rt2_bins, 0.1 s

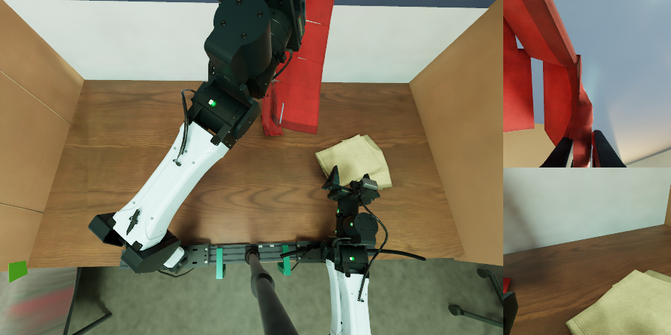R 234 -303 197, 96 -25 -10, -26 -96 -12, 99. L 435 -56 597, 87 -42 27, -10 38 92, 12. Camera 65 30 785, 32 -4 -95, -3 -100 4

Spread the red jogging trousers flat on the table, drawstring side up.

0 128 128 128 128 128 128 0 128 128 128 128 128 128 255
